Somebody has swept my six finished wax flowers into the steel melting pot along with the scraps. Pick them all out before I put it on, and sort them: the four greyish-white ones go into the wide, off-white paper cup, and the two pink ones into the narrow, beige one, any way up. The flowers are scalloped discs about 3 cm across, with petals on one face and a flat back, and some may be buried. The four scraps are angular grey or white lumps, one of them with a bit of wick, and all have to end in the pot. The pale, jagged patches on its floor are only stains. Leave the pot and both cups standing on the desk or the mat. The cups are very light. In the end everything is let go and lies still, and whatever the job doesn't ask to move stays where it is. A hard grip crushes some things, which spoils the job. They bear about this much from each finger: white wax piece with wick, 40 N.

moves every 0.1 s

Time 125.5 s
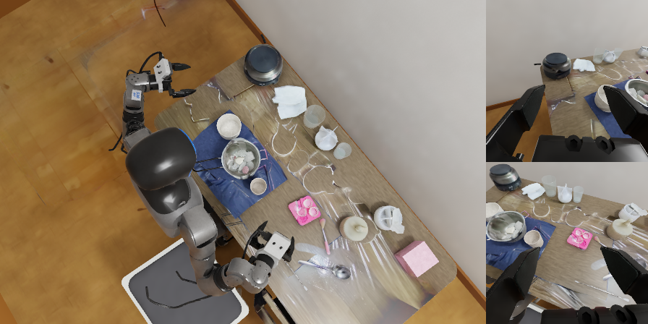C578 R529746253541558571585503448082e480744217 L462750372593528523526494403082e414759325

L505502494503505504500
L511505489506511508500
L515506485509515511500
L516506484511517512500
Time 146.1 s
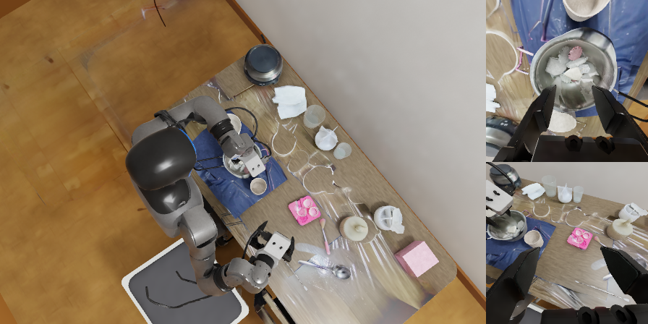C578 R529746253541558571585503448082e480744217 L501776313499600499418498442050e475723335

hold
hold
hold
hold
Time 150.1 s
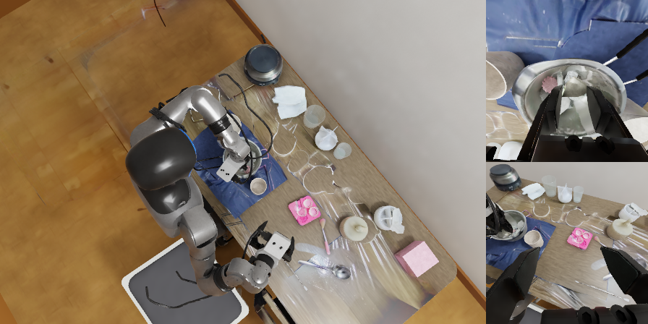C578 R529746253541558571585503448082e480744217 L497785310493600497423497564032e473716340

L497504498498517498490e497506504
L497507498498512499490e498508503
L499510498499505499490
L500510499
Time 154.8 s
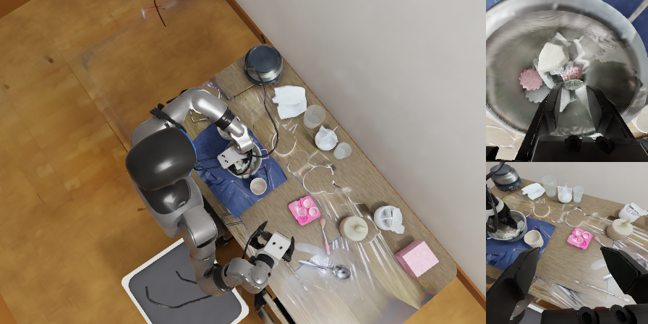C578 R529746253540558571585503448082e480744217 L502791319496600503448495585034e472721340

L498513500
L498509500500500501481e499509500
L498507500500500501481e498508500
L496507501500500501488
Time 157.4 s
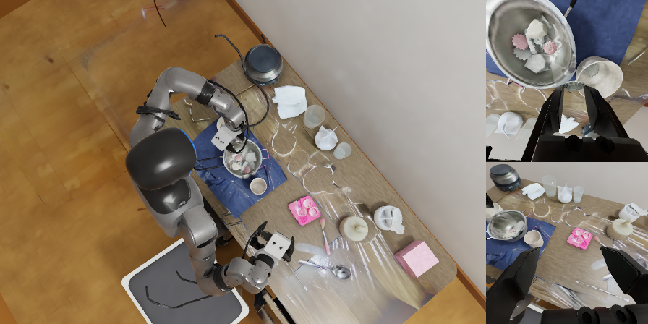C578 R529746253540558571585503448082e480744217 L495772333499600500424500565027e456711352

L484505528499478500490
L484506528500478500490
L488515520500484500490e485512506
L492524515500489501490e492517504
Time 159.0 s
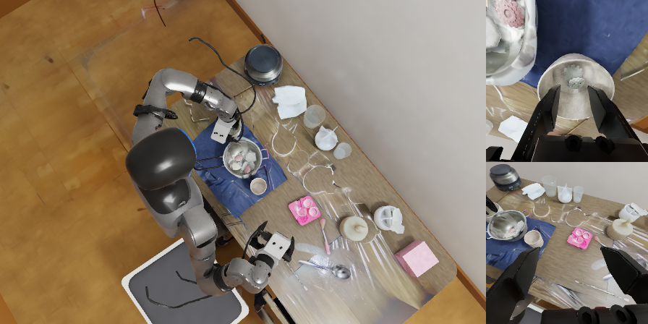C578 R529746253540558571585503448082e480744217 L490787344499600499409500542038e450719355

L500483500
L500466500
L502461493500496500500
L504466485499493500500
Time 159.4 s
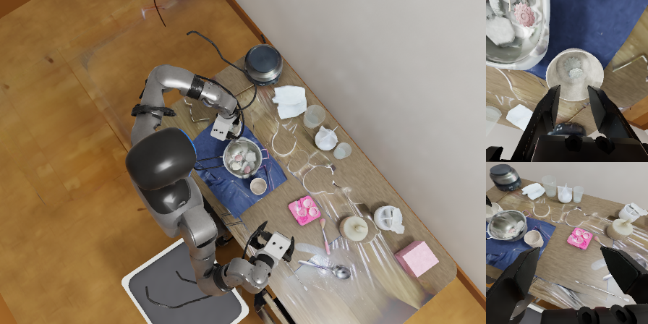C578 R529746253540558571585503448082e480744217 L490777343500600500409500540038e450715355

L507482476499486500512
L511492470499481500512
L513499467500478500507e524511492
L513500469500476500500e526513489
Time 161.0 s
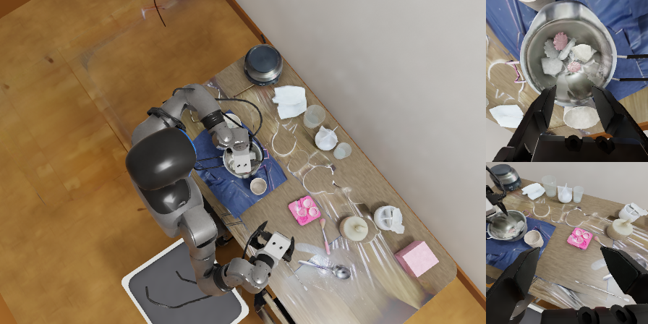C578 R529746253540558571585503448082e480744217 L499776317498600499401498487050e469721344

L503498497499497499500
L502498499
L502499499
L502499499
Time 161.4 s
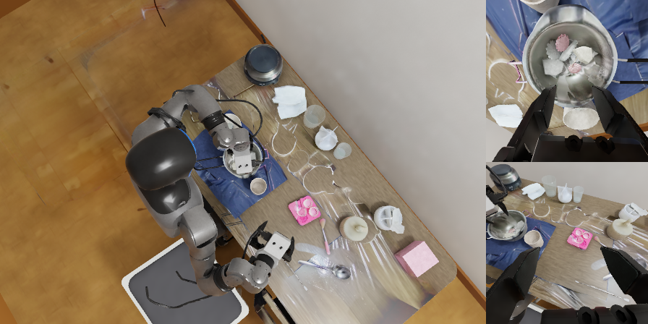C578 R529746253540558571585503448082e480744217 L499776317498600499401498485050e469721343

L502499499
L501498499
L501499499
hold
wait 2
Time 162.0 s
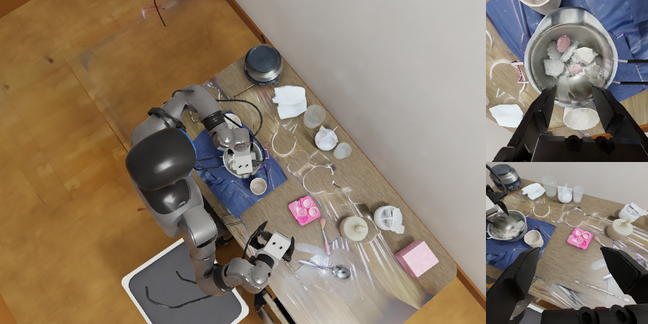C578 R529746253540558571585503448082e480744217 L499776317499600499401499484050e470722342

L499513499504498503483
L497526498507496505483
L497533501508495505490
L497531506508495503500
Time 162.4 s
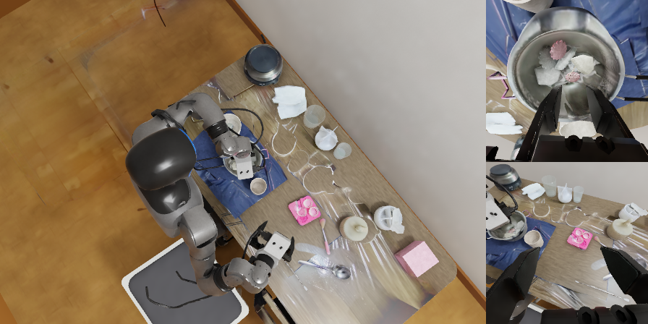C578 R529746253540558571585503448082e480744217 L498784315494600504402495481033e472726339

L499527507505497502500
L499523505503499501500
L500518505
L500514503
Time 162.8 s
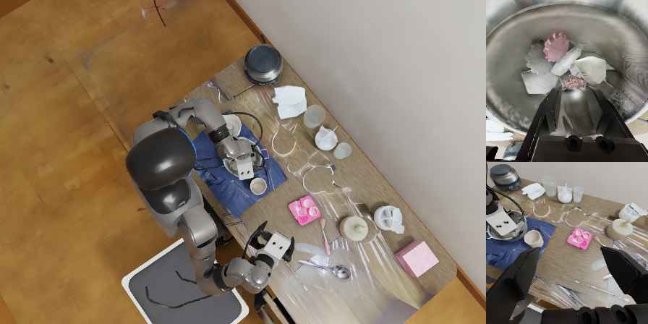C578 R529746253540558571585503448082e480744217 L498792317492599507403494477033e472731337

L500511503
L499510502
L499506502501501500481
L499504502501501500482
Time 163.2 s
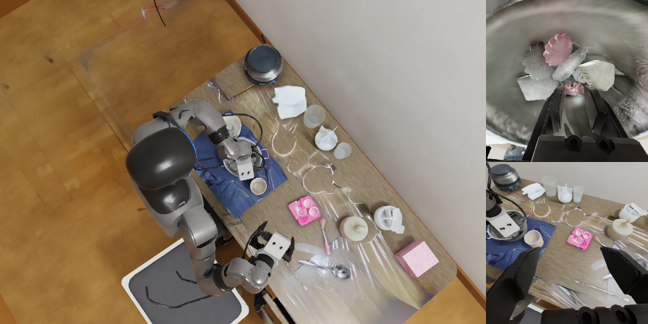C578 R529746253540558571585503448082e480744217 L498794317493600507403495477026e472732336

L497503501501501501489
L497503501501501501489
L497503501501501501489
L498491502
L498479502
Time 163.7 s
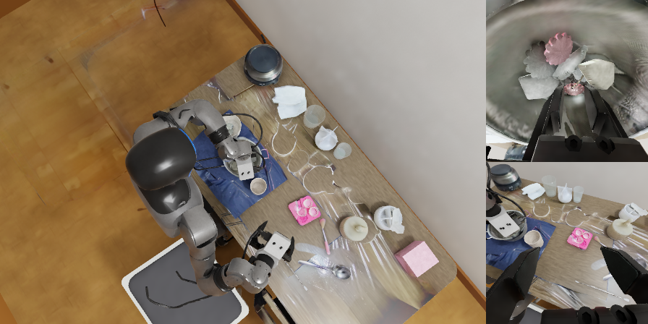C578 R529746253540558571585503448082e480744217 L499792317494600508402495478026e472731337

L502465497498501499490
L505458493495500498490
L509453489493500497490
L511451486492501496490
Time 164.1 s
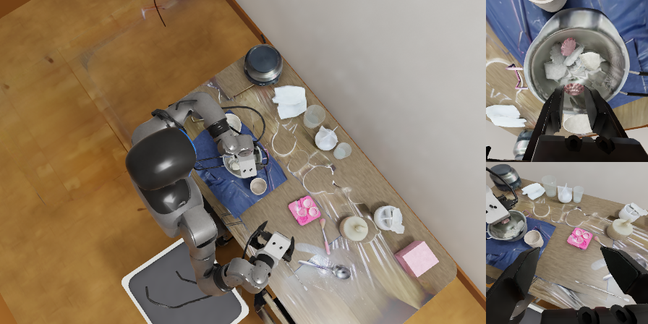C578 R529746253540558571585503448082e480744217 L502778315498600503402498479026e473723339

L507468490495500497490
L502486495497500499490
L499497499
hold
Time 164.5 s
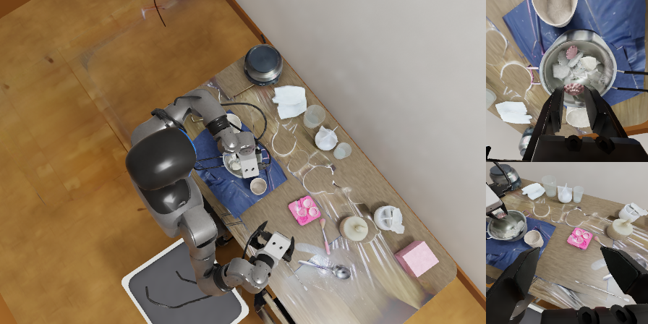C578 R529746253540558571585503448082e480744217 L503772313499600499402499479026e473719339

hold
hold
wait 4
L507501487500506500490
L514502473500512500490
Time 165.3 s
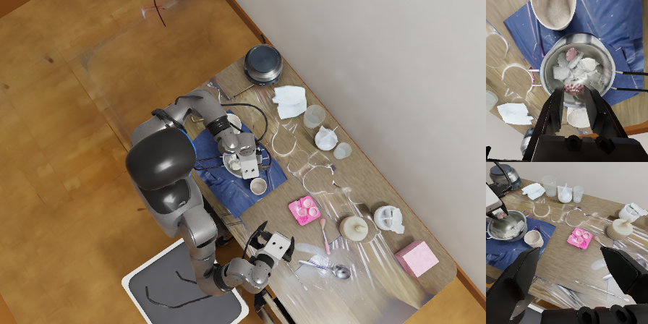C578 R529746253540558571585503448082e480744217 L504772310499600498401499483026e474719337

L516503472501513500490
L517503474501513500490
L518504471501514500490
L517504472501513500490
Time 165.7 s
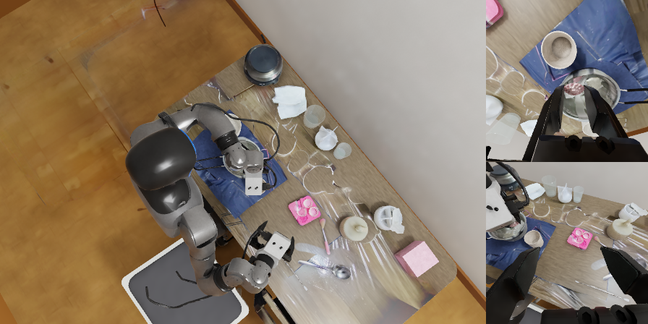C578 R529746253540558571585503448082e480744217 L510772298498600498400499502026e480719327

L518507475501513499490
L519511474501514499490
L513509481501510500490
L509515495501503499490
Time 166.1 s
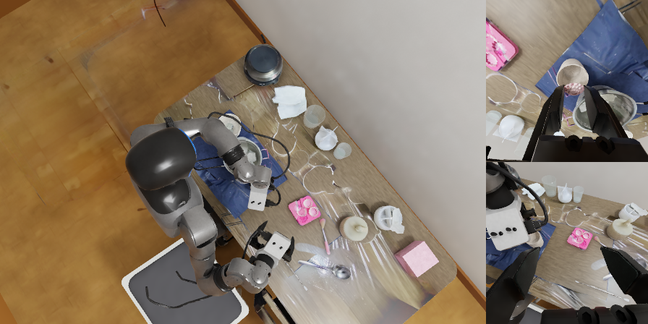C578 R529746253540558571585503448082e480744217 L515775289499600498401499516026e482721318

L504523503
L501525501
L501520502
L501511502
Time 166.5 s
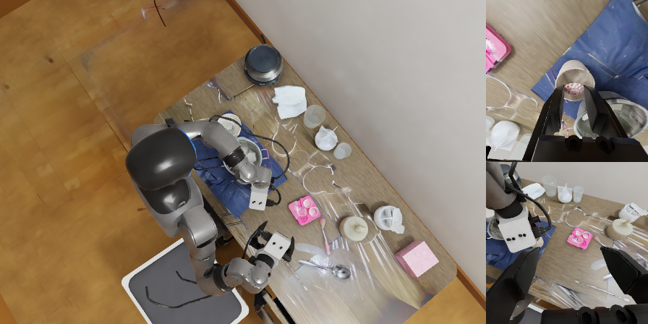C578 R529746253540558571585503448082e480744217 L515782290499600498401499515026e482725317

L501506501
L500503501501501500514
L500503501501501500506
L500503501
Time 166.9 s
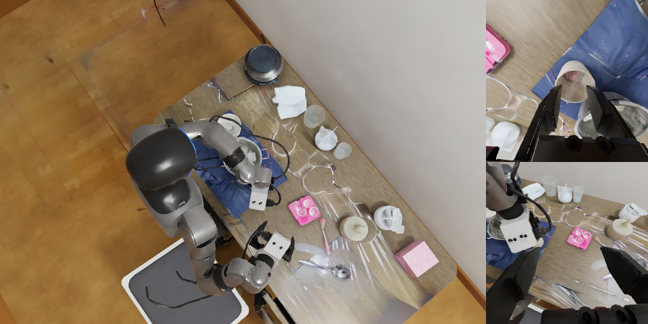C578 R529746253540558571585503448082e480744217 L515782290499600498401499516033e482725316

L499503501
L499502500
hold
hold
L499485501
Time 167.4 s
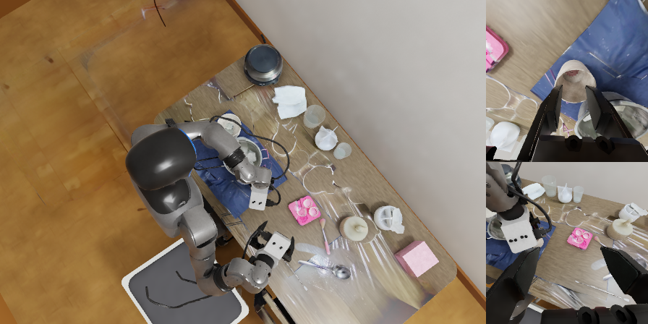C578 R529746253540558571585503448082e480744217 L515782290499600499401500516032e482725317

L499468502
L492471514500506501519
L484484525499512502519
L485495522499512501511
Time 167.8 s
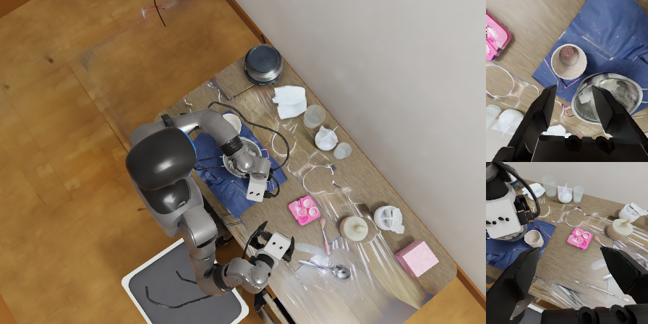C578 R529746253540558571585503448082e480744217 L513774297500600500402500522050e480719325

L483500519499515501500
L484502522499515501500
L486502528500513500500
L489501513499511500500
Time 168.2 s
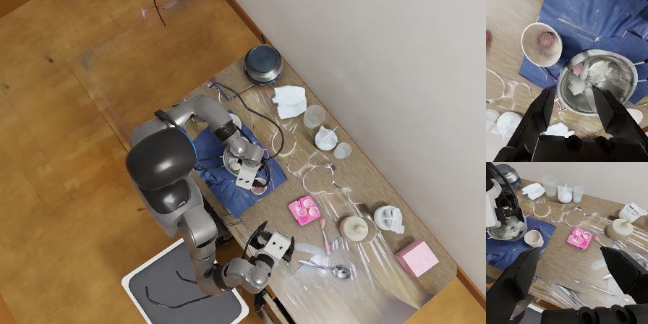C578 R529746253540558571585503448082e480744217 L508775306498600500407499536050e476718335

L492500510499509500500
L493500511499508500500
L493500513500507499500
L494500510500506499500
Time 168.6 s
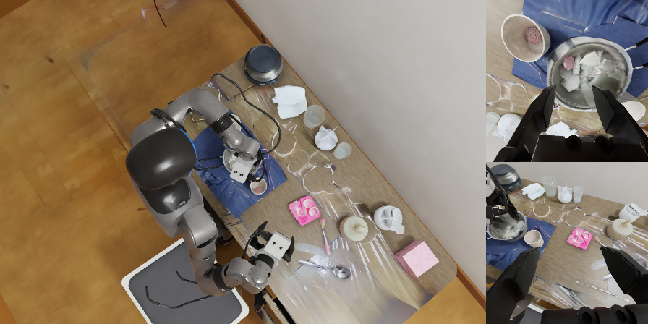C578 R529746253540558571585503448082e480744217 L506776310499600500410499544050e473718339

L495500508499505500500
L496500507499505500500
L497499506499504500500
L497499506500504500500
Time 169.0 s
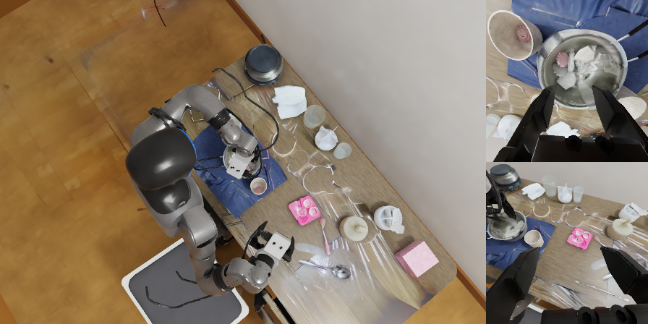C578 R529746253540558571585503448082e480744217 L504776313498600500413499549050e471718342

L497500507500503500500
L498499505
L499499502
hold
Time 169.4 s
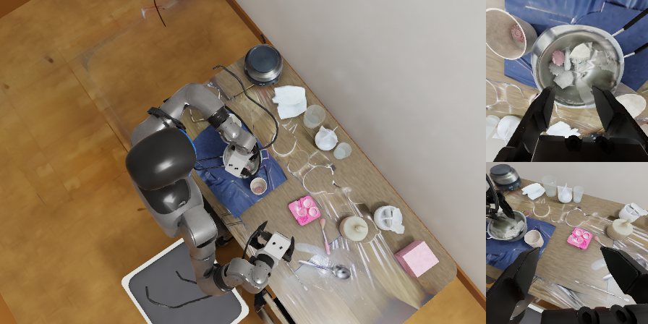C578 R529746253540558571585503448082e480744217 L503776314498600500414498551050e470717343

hold
hold
hold
hold
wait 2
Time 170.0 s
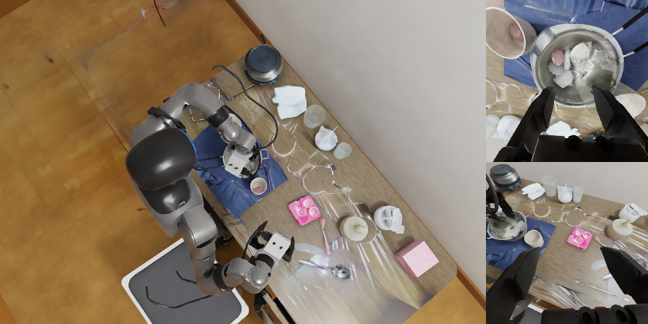C578 R529746253540558571585503448082e480744217 L503776315498600500414499551050e470718343

L501506497496502499467
L502513495493503498467
L503519494491503498480
L504519496491502497500
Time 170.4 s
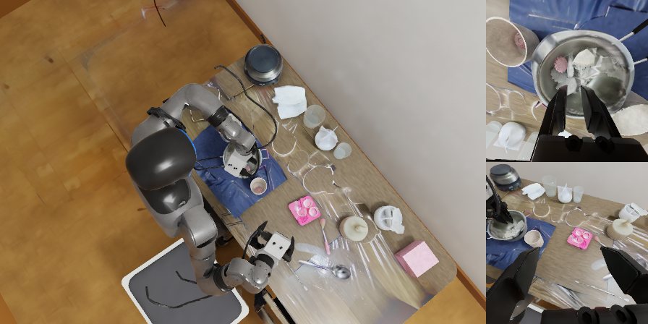C578 R529746253540558571585503448082e480744217 L504781312500600491415505553018e469721343

L503521497495502498500
L502522498
L501521499
L501520499
